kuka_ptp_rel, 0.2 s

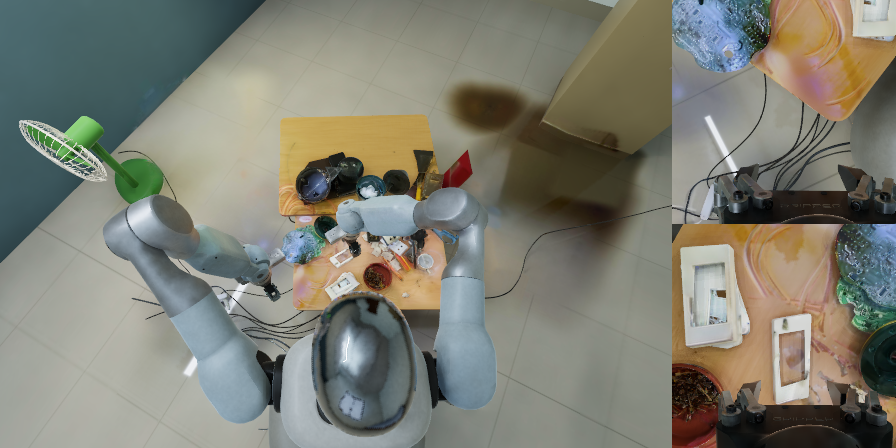R joints 33 80 -103 79 35 -25 -41, 458 -23 70, 0 0 -100, 86 51 0, 69. L joints -66 -61 143 -121 -105 20 -7, 296 256 133, -1 0 -100, -82 -57 0, 82. Camera 4 32 1358, 40 -1 -92, -2 -100 0

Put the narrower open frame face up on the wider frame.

R: PTP_REL {A1 -2.25, A2 1.27, A3 -0.07, A4 -1.65, A5 -0.13, A6 -0.19, A7 0.99}
R: GRIP(68.4)
L: GRIP(82.5)
